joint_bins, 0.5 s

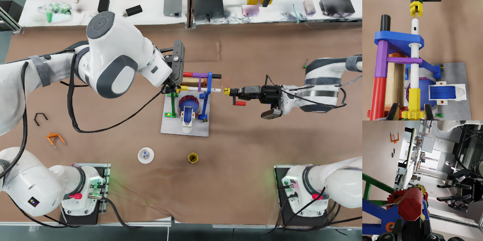R joints 22 -9 -4 -161 110 101 101, 334 -168 280, 10 100 0, -22 2 97, 25. L joints -38 -13 -13 -132 -19 144 59, 344 55 343, 15 -42 -90, -98 9 -20, 30. Camera -10 28 930, 33 2 -94, 0 -100 -3

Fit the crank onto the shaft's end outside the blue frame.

130 129 129 130 132 129 129 0 128 128 128 128 128 128 128 87
